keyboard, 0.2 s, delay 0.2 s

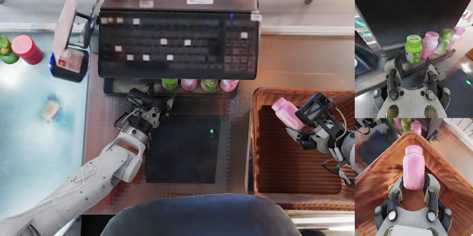R 299 776 182, -47 73 50, 74 1 68, 52. L -41 891 308, 46 11 88, 89 -4 -46, 56. Camera 958, 0 97 24, 100 0 0

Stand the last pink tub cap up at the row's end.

R> a55 r15 s1 i3 q2 j3 x19 L> a20 r32 s39 k5 e2 l10 z9
